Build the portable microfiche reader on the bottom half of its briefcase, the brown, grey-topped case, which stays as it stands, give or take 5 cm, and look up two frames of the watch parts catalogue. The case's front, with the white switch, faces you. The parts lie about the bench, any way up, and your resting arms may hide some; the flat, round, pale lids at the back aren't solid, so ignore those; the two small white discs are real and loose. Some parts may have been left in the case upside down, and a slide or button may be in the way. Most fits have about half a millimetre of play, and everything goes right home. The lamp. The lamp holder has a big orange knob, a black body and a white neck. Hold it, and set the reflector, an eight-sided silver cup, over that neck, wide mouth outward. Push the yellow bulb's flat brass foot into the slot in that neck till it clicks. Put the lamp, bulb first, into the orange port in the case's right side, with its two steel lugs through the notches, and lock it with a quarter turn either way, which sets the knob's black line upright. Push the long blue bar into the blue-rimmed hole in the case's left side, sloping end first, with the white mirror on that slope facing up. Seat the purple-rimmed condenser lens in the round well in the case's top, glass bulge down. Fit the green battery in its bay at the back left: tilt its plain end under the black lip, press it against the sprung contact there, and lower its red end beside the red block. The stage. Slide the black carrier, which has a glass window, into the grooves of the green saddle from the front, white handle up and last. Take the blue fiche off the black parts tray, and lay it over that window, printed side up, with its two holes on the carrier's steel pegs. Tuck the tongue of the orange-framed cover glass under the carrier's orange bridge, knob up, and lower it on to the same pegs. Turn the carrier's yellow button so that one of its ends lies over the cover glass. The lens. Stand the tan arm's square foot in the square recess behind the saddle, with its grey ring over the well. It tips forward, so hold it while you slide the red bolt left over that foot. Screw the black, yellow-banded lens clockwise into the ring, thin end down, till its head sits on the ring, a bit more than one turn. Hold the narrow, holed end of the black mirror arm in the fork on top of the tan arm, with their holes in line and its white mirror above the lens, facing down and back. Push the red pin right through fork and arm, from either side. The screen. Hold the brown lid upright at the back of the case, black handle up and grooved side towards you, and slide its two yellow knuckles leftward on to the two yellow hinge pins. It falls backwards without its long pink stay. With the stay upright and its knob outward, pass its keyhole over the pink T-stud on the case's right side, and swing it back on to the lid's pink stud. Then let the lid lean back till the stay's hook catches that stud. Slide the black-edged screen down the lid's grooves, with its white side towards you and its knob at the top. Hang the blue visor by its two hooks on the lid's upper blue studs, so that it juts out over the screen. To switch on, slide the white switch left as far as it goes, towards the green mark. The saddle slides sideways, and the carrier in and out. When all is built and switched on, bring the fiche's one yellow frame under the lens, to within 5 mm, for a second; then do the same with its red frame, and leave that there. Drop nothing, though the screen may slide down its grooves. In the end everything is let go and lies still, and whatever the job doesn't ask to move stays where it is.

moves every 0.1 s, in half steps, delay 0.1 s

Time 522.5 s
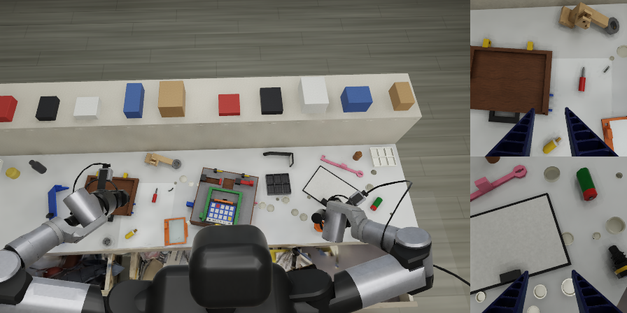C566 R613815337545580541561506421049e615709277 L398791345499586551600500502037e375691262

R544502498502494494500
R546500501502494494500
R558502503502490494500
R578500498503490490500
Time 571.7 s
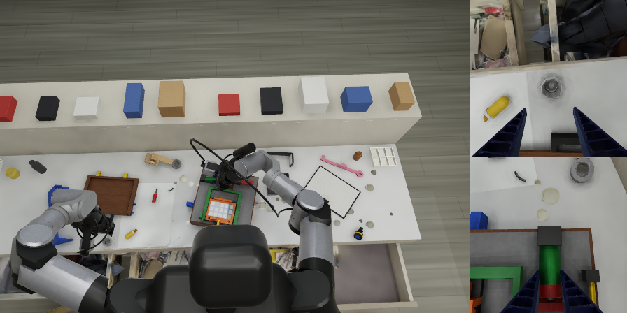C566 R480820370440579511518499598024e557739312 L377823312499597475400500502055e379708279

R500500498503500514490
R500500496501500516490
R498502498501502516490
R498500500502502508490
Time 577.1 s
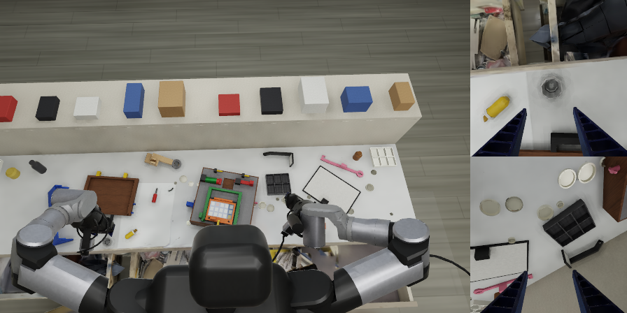C566 R564801342499587549414474544051e613705281 L377823312499597475400500502055e379708279

R537508452509486484500
R543506450511484483500
R541512444507486484500
R539512446509488484500
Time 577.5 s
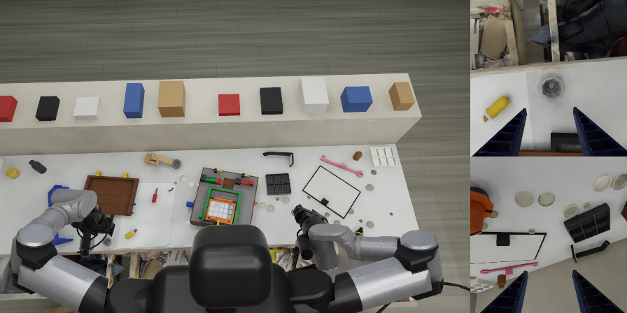C566 R573802333503583556407482532051e616703273 L377823312499597475400500502055e379708279

R543512442511486485500
R546516436509486484500
R528512460503494490500
R528514462505494490500
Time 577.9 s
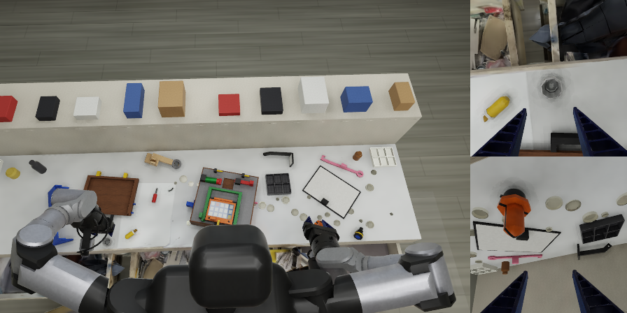C566 R581804323506577563403490521051e618702266 L377823312499597475400500502055e379708279

R532512462511488487500
R539522450505490486500
R528516464505492490500
R517520485504496494500
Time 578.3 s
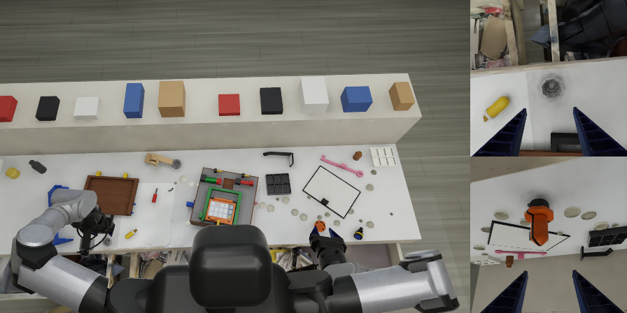C566 R587806316508573568401498514051e619704263 L377823312499597475400500502055e379708279

R508524498
R504520506e503520490
R504516506500498498500e503516488
R502512506
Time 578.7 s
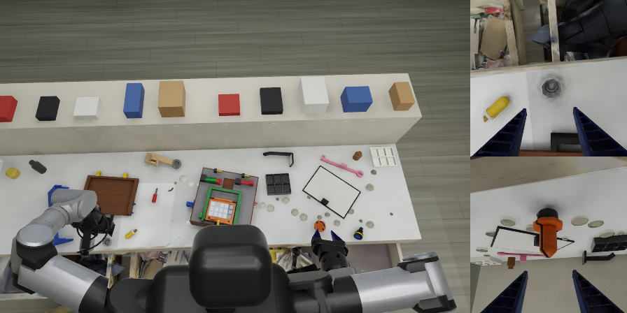C566 R589811315509572569401500513051e619708262 L377823312499597475400500502055e379708279

R500512506
R500514506
R502512506502498500500
R502508506
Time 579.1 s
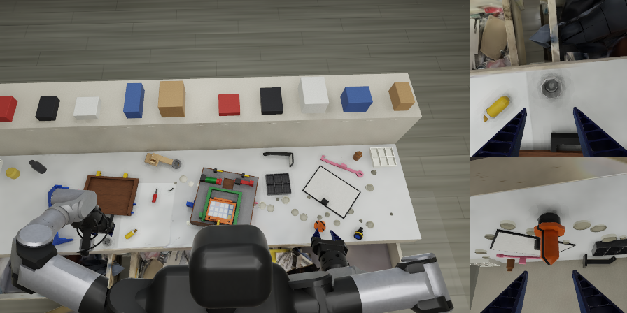C566 R590814316509572569401501512051e619710262 L377823312499597475400500502055e379708279

R500504502
hold
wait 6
R500504504
R502508508
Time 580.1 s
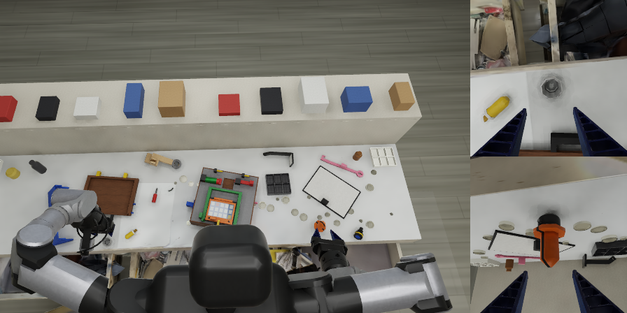C566 R590814316508571570401500511051e619711262 L377823312499597475400500502055e379708279

R501510510502500500500
R501510510
R501510510
R501510510502498500500
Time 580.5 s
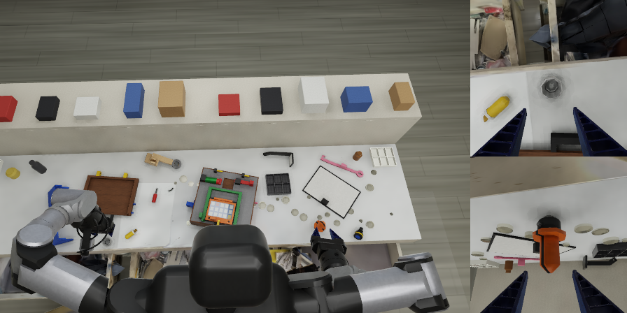C566 R590817318508571570401500511051e619713263 L377823312499597475400500502055e379708279

R501510510
R502508508
R499508510502500500500
R499508510
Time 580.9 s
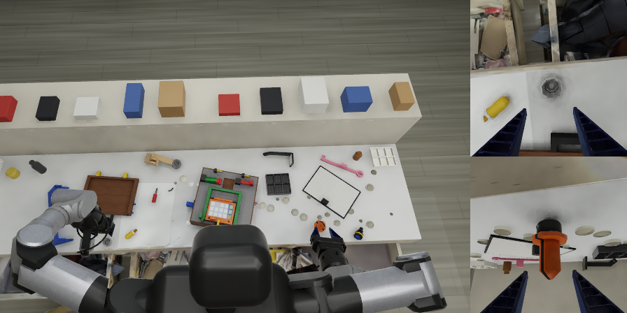C566 R590819319507570571401500510051e619715264 L377823312499597475400500502055e379708279

R501508510
R501508512
R501510512
R501506510
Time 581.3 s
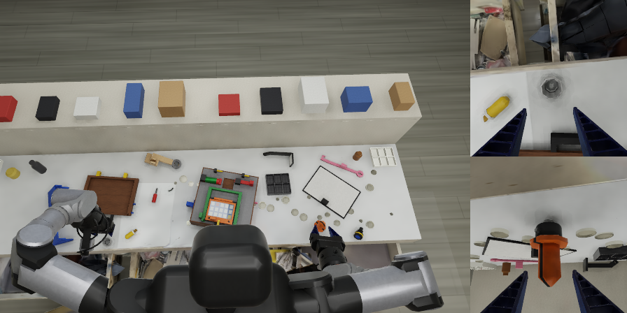C566 R590821321507570571401500510051e618717264 L377823312499597475400500502055e379708279

R502506508
R501508510
R501508512
R501508512
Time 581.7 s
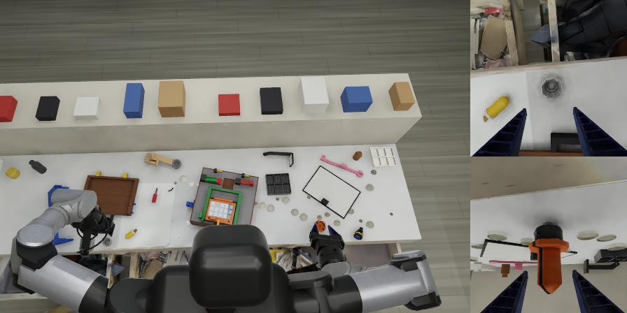C566 R590822323507570571401500510051e618718265 L377823312499597475400500502055e379708279

R502506508
R502502504
hold
hold
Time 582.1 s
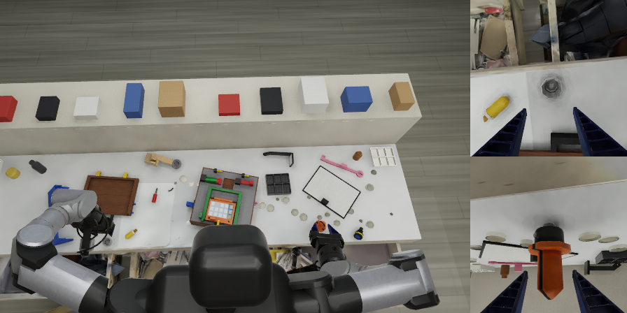C566 R591823324507570571401500510051e618719265 L377823312499597475400500502055e379708279

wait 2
R500500502502500502460
R500500502502500502460
R500502498500498500462
R498502498500498500475
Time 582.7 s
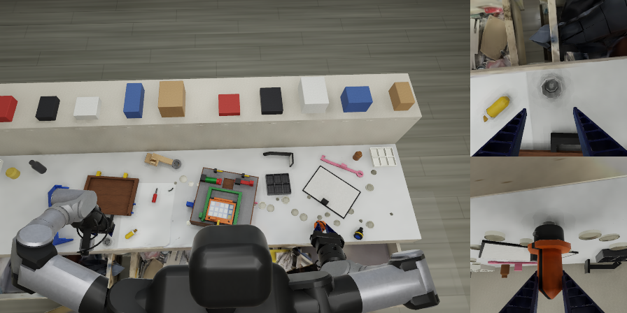C566 R591823324507569572401499510026e618719265 L377823312499597475400500502055e379708279

R498500498500500500475
R500500498500500500475
hold
hold
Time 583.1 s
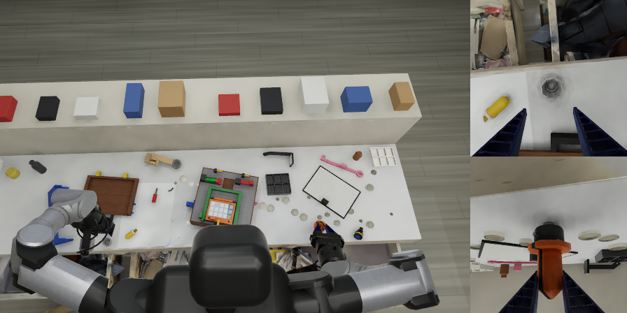C566 R591823324507569572401499510026e618719265 L377823312499597475400500502055e379708279

hold
hold
L498504496504496502500e496500492
L493514486514488503500e482494463
L491514477526482501500e474484434
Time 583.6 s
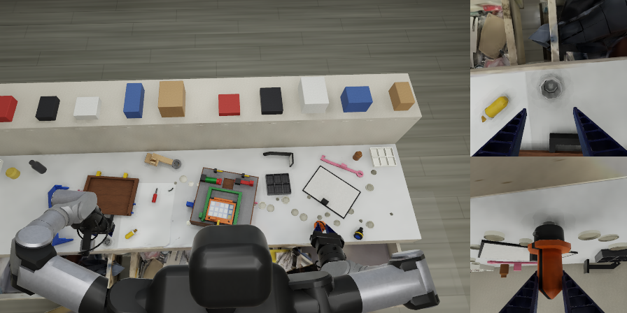C566 R591823324507569572400499510026e618719265 L376823311499597478400499500055e378707277

L495502478530480502500e472472422
L507488486530484500500e482466433
L514486495520492497500e490472457
L510492495506498498500e497488484
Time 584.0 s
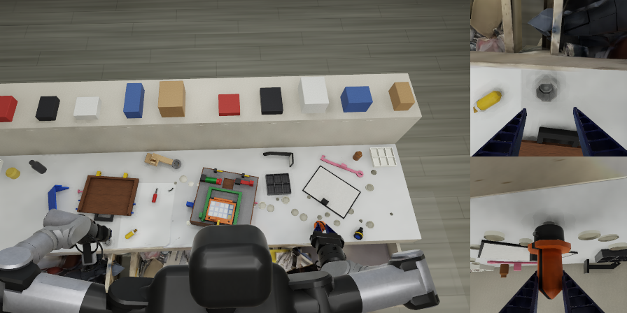C566 R591823324507569572400499510026e618719265 L375823308499600498401499487055e374703264

L504498502
hold
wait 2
L498502502
L500508502
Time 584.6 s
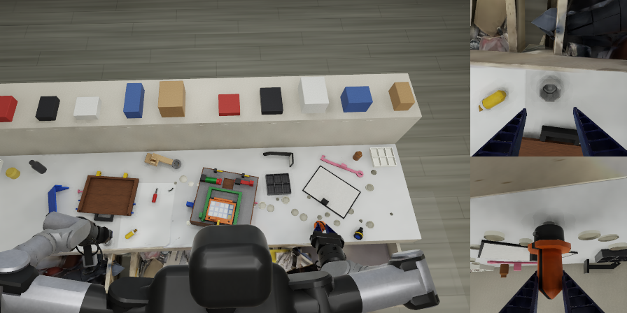C566 R591823324507569572400499510026e618719265 L376823308500600500401499486055e374701262

L502510502502502500500
L500512500
L498512496
L500512496498502500500
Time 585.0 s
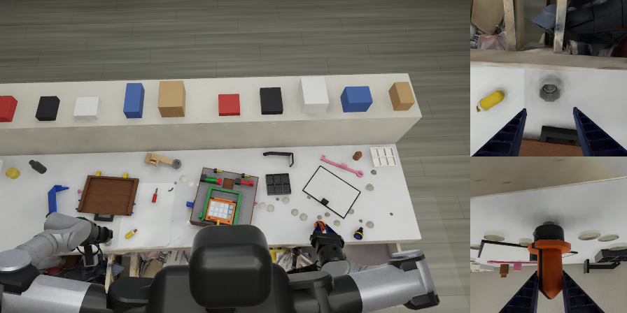C566 R591823324507569572400499510026e618719265 L376824309499600501401500487055e374702263

L500512498
L500512498
L498508498
L498508498500502500500
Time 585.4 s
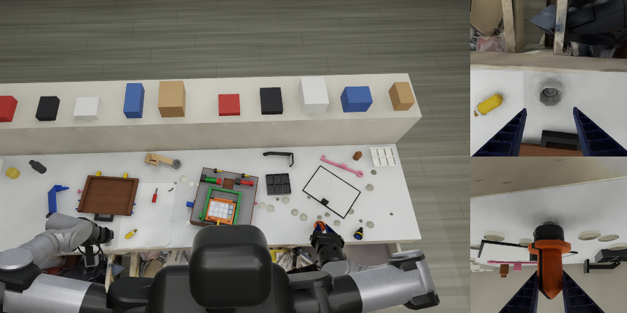C566 R591823324507569572400499510026e618719265 L376826309499600500401500488055e374704264

L498512498
L500514496
L500512498
L500512498500502500500
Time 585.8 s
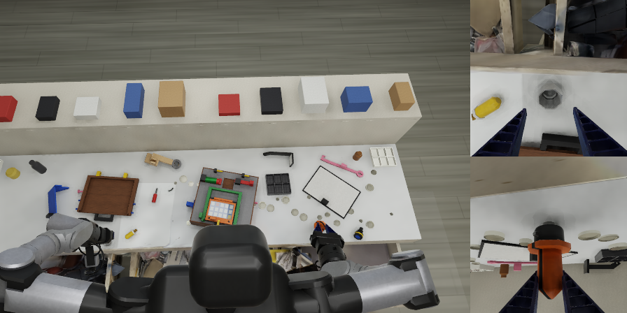C566 R591823324507569572400499510026e618719265 L376828309500600500401500489055e374705264

L498512498
L498512496
L500512498
L500512498
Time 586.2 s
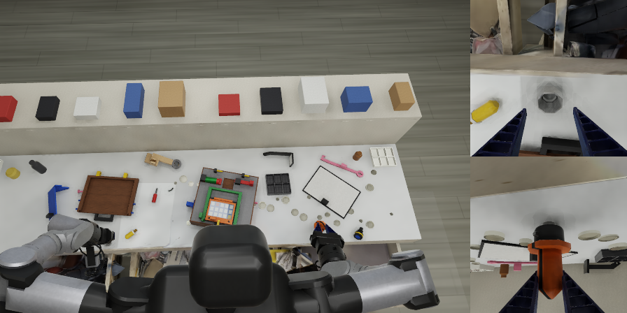C566 R591823324507569572400499510026e618719265 L376830309500600501401500489055e374707265

L498512498
L498512498
L500512498
L500508498
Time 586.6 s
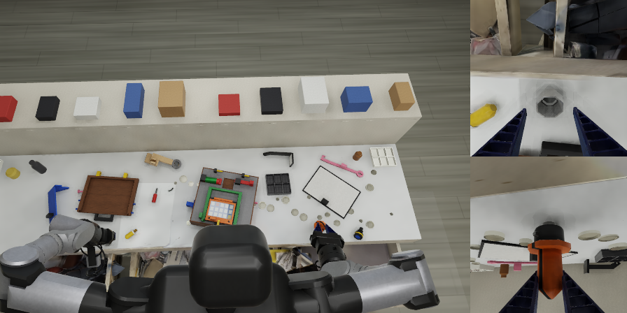C566 R591823324507569572400499510026e618719265 L376832309500600501401500489055e374708265

L498508496
L498510496
L500512496
L500512498
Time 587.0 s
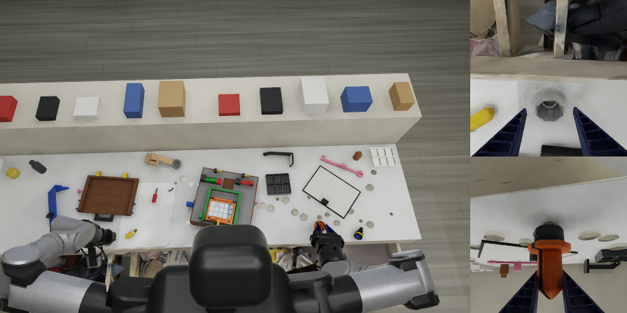C566 R591823324507569572400499510026e618719265 L376834309500600501401500489055e374710266

L500510498
L498506498
hold
hold
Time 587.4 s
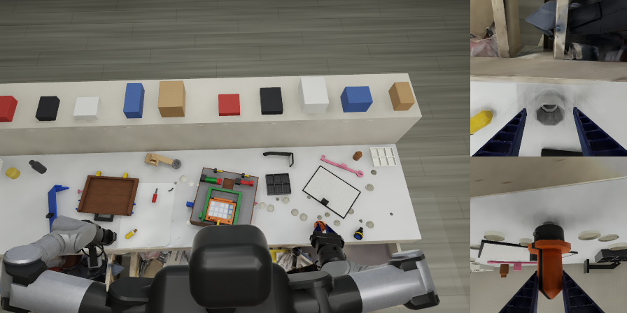C566 R591823324507569572400499510026e618719265 L376835309499600501401500489055e374711266

hold
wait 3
L500500498500502500460
L500500500500502500460
L500500500500500500460
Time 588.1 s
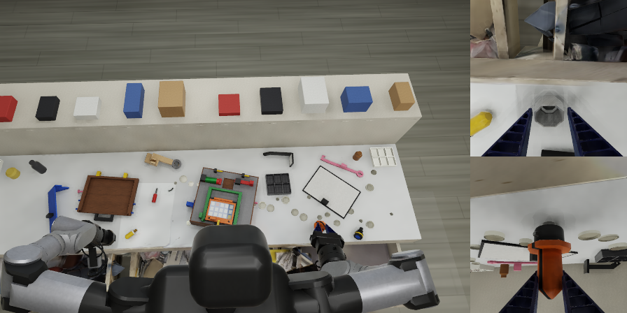C566 R591823324507569572400499510026e618719265 L376835309499600501400500490036e374711266

L500500500500500500470
L500500500500500500470
L500500500500500500470
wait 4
L502474500
L504446502
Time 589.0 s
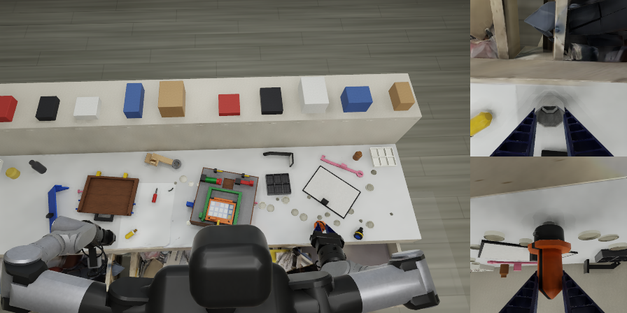C566 R591823324507569572400499510026e618719265 L376835308500600500400500490031e374710266

L531434518498498492490
L560436529495494484490
L568450536495496482490
L562464536497496484490
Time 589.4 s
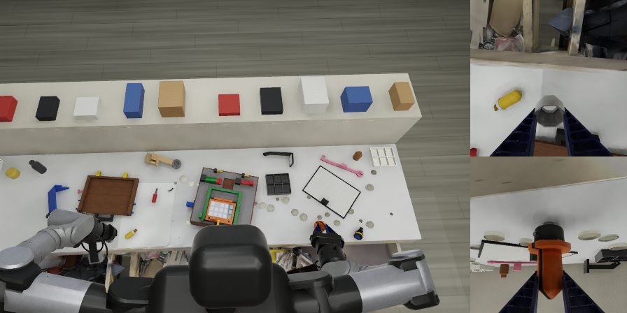C566 R591823324507569572400499510026e618719265 L384823311507600497401507487031e374704265

L562472532495496484490
L539482522497496490490
L539480526499496490490
L553476525495496486490
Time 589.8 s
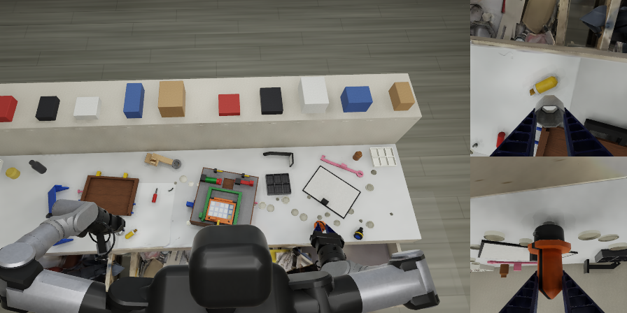C566 R591823324507569572400499510026e618719265 L394818315517598493403516483031e375705268

L564470536495496484490
L537480524497496490490
L539480524497496490490
L553476525495496486490
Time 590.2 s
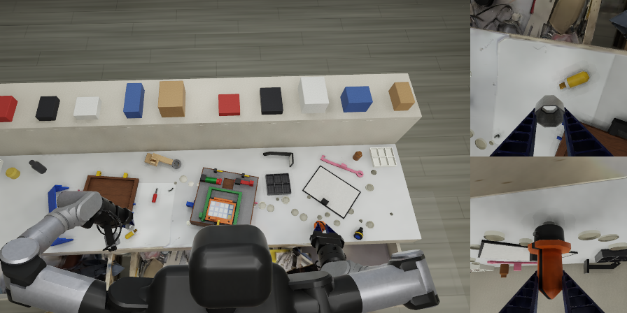C566 R591823324507569572400499510026e618719265 L404814320526596491405524479031e376706271

L564470534497496484490
L537480522497496490490
L539480522497496490490
L553476527495494486490
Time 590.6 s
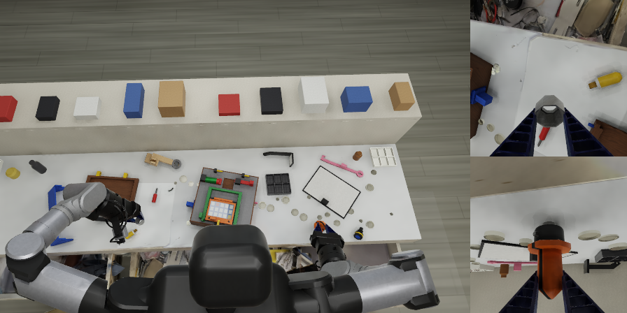C566 R591823324507569572400499510026e618719265 L415810324536592487409532475031e378709275

L564470532495494482490
L537480522499498490490
L539480522497498490490
L555474525495494486490
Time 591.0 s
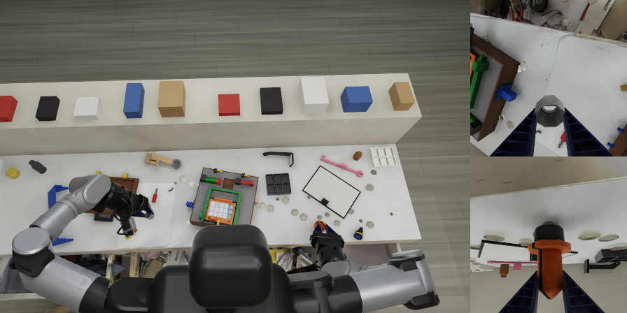C566 R591823324507569572400499510026e618719265 L425805328546588485413540470031e380711280

L564470534495494484490
L537480522497496490490
L539480522497496490490
L553476525495494486490
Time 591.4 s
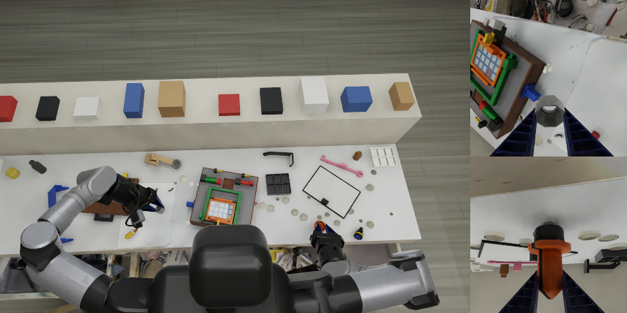C566 R591823324507569572400499510026e618719265 L435801333554582484419547465031e383714284

L566470532495496482490
L537480520497498490490
L539478522497496490490
L553474525495494486490
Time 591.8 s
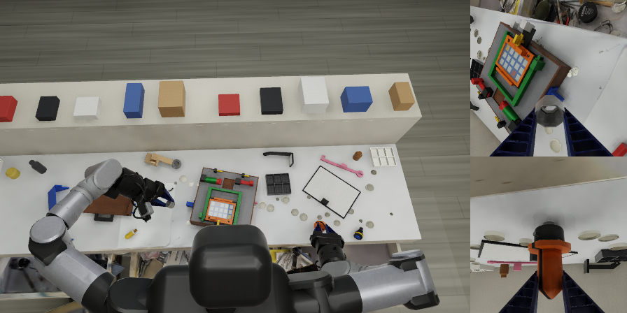C566 R591823324507569572400499510026e618719265 L446797337562576482425553461031e386717289

L564470530495494484490
L537480520497496490490
L539478520497496488490
L553474525495494486490
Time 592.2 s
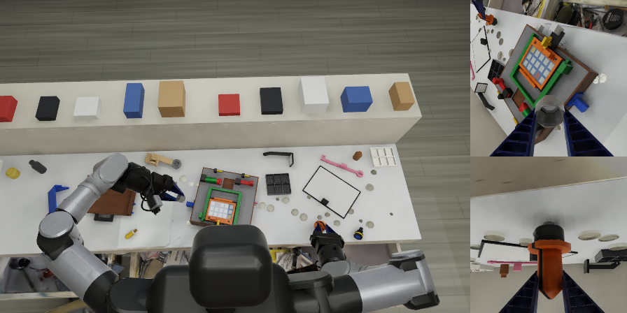C566 R591823324507569572400499510026e618719265 L456792341570569482431558456031e390720293

L564470530495494484490
L539478520497498490490
L537484518497498490490
L545484521497496488490
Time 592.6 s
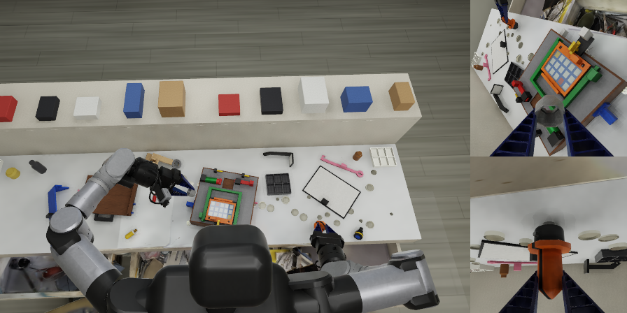C566 R591823324507569572400499510026e618719265 L466788345577561481438562452031e394723296

L547484517497496490490
L535486516498496492490
L523488511500498494490
L518498507
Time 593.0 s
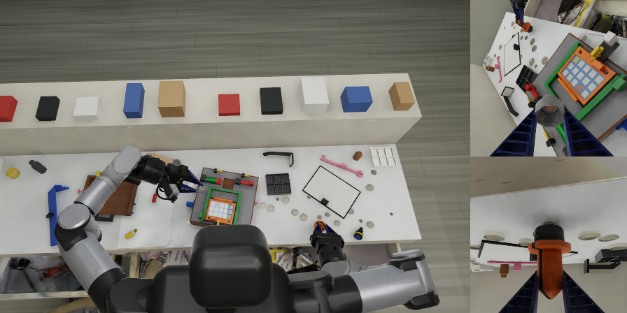C566 R591823324507569572400499510026e618719265 L474786348581556481444565449031e398725299

L520504503
L518504501
L514504499
L512504499
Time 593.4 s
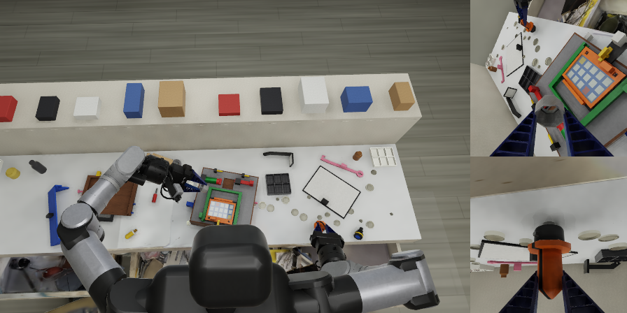C566 R591823324507569572400499510026e618719265 L477786348582555482445566449031e399726300

L510504499
L510504499
L510504499498500498490
L510504499
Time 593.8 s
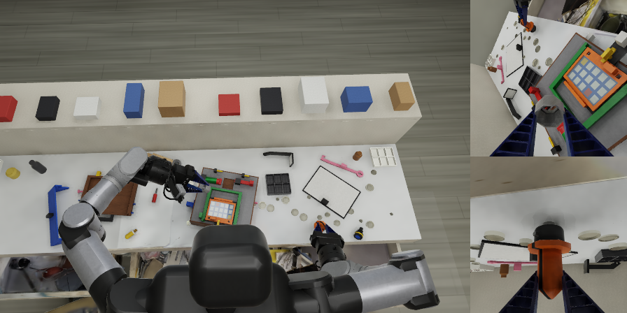C566 R591823324507569572400499510026e618719265 L480787348582555482445566449031e400727300

L504504498e500494502
Le498490502
hold
hold
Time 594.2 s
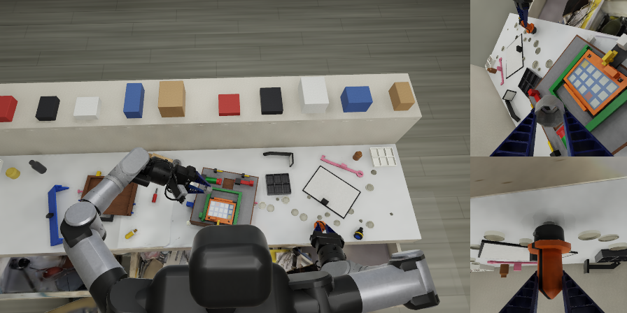C566 R591823324507569572400499510026e618719265 L481788348582554481445565448031e400726301

hold
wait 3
R496474502500500502490
R494446502498502504490
R471442510497504518490
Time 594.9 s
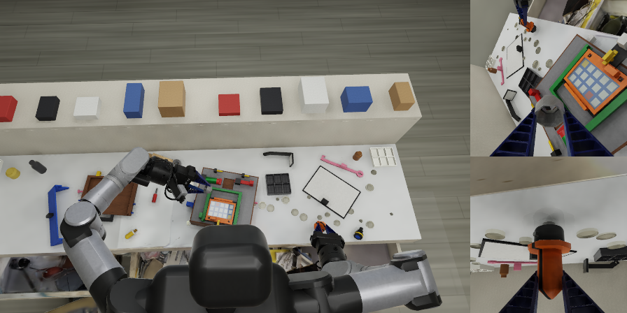C566 R590820323506570571401499510026e618716265 L481788348582554482445566448031e400726301

R447452519496506532490
R441470521496506536490
R443482521496506536490
R443488519496508538490
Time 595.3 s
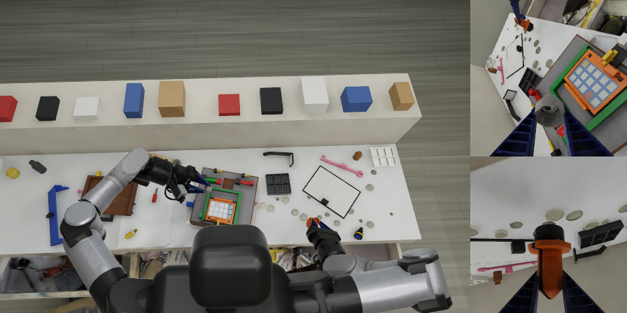C566 R581813325493573568404477515026e619708265 L481788348582554482445566448031e400726301

R443488521496508538490
R441488521496506536490
R443486521496506536490
R443488521496506536490
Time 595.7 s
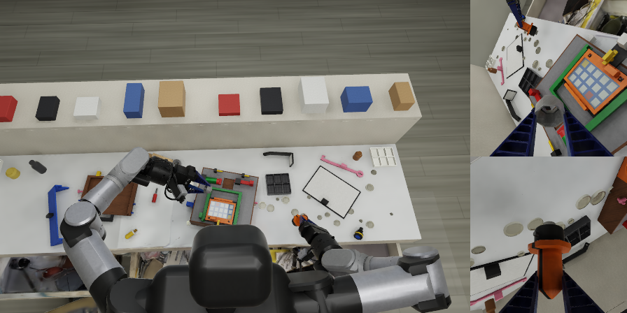C566 R568811328477572565415452523026e619708265 L481788348582554482445566448031e400726301

R445488521496508536490
R443488521496508536490
R443490519496506536490
R445490519494506536490
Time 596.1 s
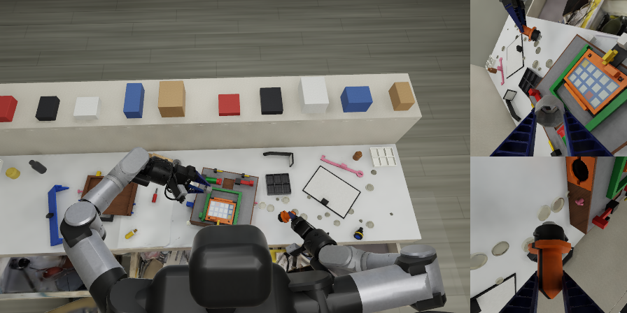C566 R556809331461567563433432530026e618711267 L481788348582554482445566448031e400726301

R447490519494508536490
R445488521496508536490e498540492
R445490519496506536490e497544490
R447490519496508536490
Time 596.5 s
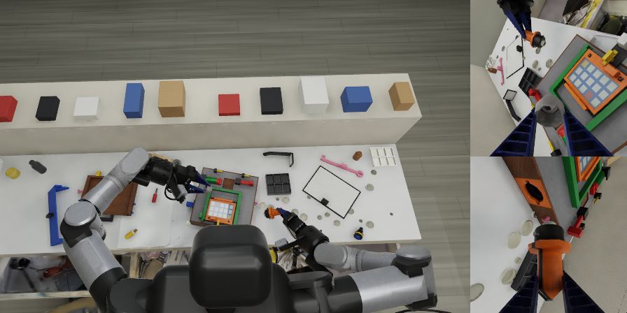C566 R544808334447557562456418538026e618718267 L481788348582554482445566448031e400726301

R447490519496508536490
R445490517494508536490
R447490519494508536490
R445488519496508538490
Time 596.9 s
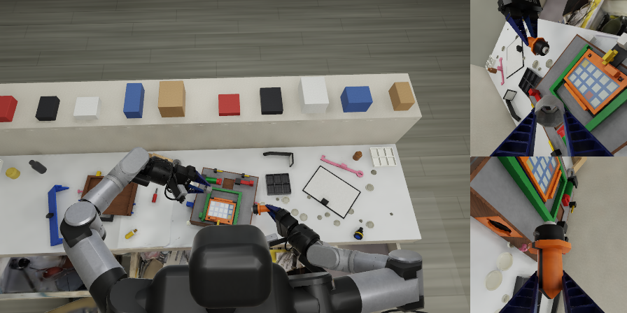C566 R532806337436544563482412544026e615728266 L481788348582554482445566448031e400726301

R447490519496508536490
R447490519496508536490
R449490521496508536490
R449490521494508536490
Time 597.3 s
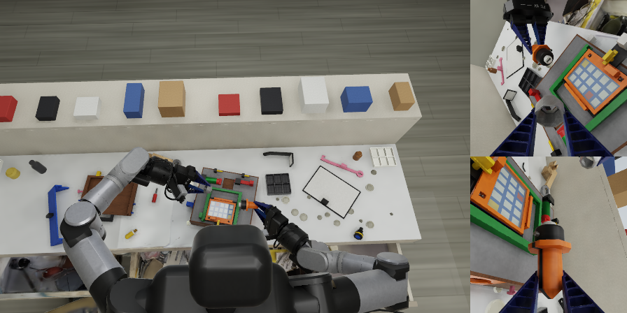C566 R520804339430529565510413549026e611739266 L481788348582554482445566448031e400726301

R447490519494508536490
R445488519496508538490e460556504
R445490517496508538490e456556504
R451490519496510532490
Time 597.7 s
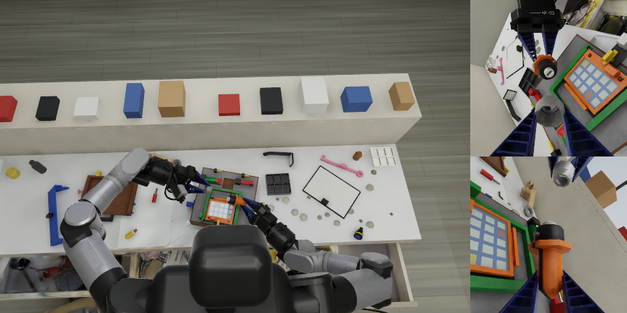C566 R508802342428512568536422552026e603750268 L481788348582554482445566448031e400726301

R457490516497508526490
R463488514497506524490
R481492509499502512490
R486488507
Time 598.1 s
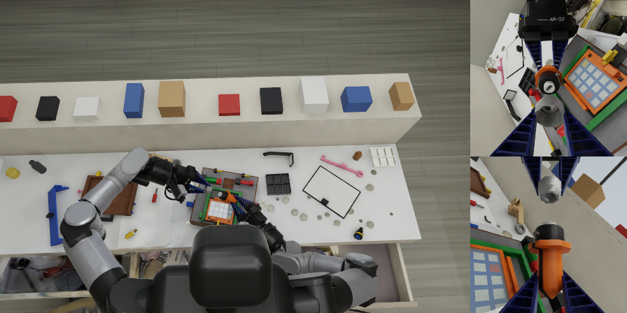C566 R500801345430502571552433553026e596758269 L481788348582554482445566448031e400726301

R483486509502502502490
R481482509502502506490
R486486507
R490488507
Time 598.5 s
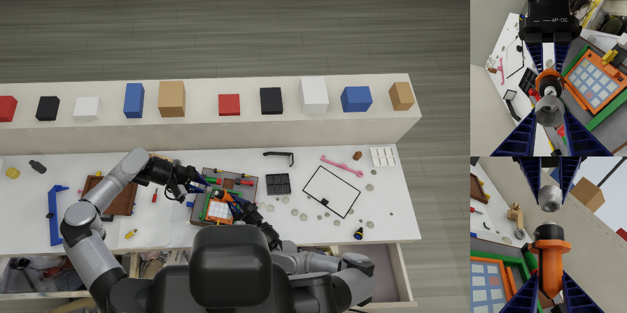C566 R497800345430500571553433552026e594759269 L481788348582554482445566448031e400726301

R490486507502502502490
R490486507502502504490
R488488507
R494492506
